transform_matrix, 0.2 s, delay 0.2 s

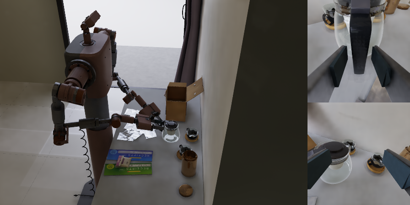R 429 -81 169, 94 20 -28, 25 -95 19, 77. L 420 47 69, 70 -50 -51, -57 -82 1, 35. Camera 534 -1562 1356, -8 82 -56, 99 10 0
right matrix: 0.232 0.255 0.939 0.429 0.250 -0.948 0.196 -0.081 0.940 0.189 -0.284 0.169; gripper: 0.077
left matrix: 0.423 -0.575 0.700 0.420 -0.289 -0.818 -0.497 0.047 0.859 0.008 -0.513 0.069; gripper: 0.035

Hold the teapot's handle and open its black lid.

right matrix: 0.140 0.236 0.961 0.438 0.219 -0.954 0.203 -0.018 0.966 0.182 -0.185 0.161; gripper: 0.078
left matrix: 0.159 -0.583 0.797 0.412 -0.123 -0.812 -0.570 0.054 0.980 -0.008 -0.201 0.047; gripper: 0.033
